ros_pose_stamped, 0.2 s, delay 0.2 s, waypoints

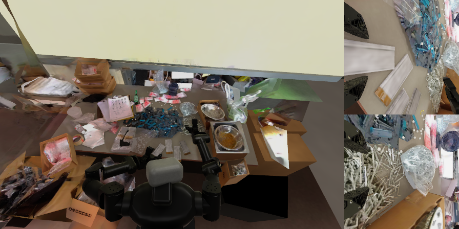R 750 -250 51, 81 0 -59, 0 -100 0, 69. L 480 80 4, 68 -46 -57, -55 -83 0, 76. Camera -102 -27 1261, 64 -2 -77, 0 -100 2
right_pose: {position: {x: 0.7499, y: -0.2501, z: 0.0511}, orientation: {x: 0.891, y: -0.001, z: 0.453, w: 0.001}}
right_gripper: {position: 0.0694}
left_pose: {position: {x: 0.4802, y: 0.0804, z: 0.0041}, orientation: {x: 0.848, y: -0.256, z: 0.444, w: 0.135}}
left_gripper: {position: 0.0763}

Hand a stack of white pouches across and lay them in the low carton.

right_pose: {position: {x: 0.7499, y: -0.2499, z: 0.0512}, orientation: {x: 0.890, y: 0.001, z: 0.456, w: 0.000}}
right_gripper: {position: 0.0704}
left_pose: {position: {x: 0.4815, y: 0.0795, z: 0.0040}, orientation: {x: 0.846, y: -0.256, z: 0.447, w: 0.136}}
